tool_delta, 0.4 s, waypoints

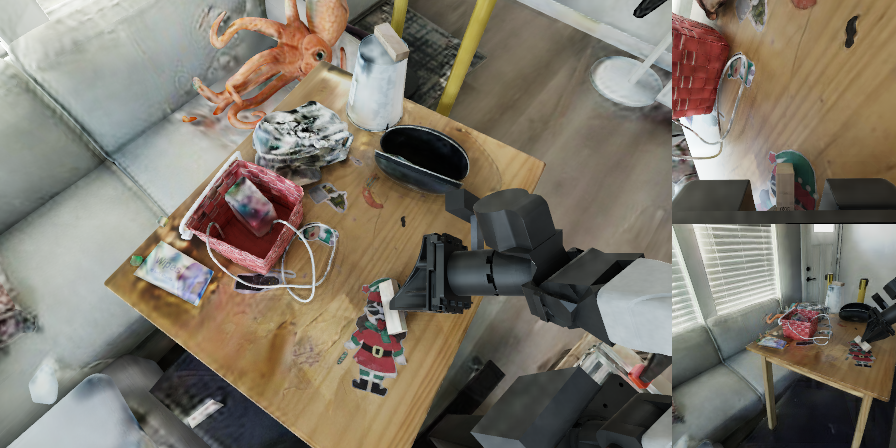R 97 521 132, -70 68 20, 71 70 10, 13. Camera 545, 1 89 45, 100 -1 0

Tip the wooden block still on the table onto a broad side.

R493498504515493492498
